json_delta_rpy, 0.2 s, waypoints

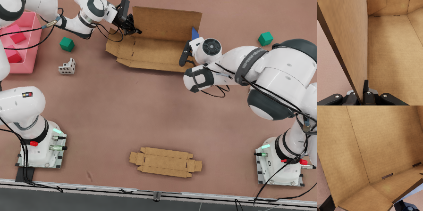R 413 -155 33, 34 3 -94, 90 -29 32, 89. L 596 151 51, -1 -77 -64, -100 5 -3, 4. Camera -302 3 1166, 39 1 -92, 7 -100 2

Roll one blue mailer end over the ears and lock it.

{"right": {"position": {"x": -3.4, "y": -0.8, "z": 2.9}, "rotation": {"roll": 0.5, "pitch": 0.4, "yaw": -0.1}}, "left": {"position": {"x": -1.1, "y": 2.8, "z": -6.0}, "rotation": {"roll": 0.1, "pitch": 0.9, "yaw": 0.4}, "grip": 0.00}}
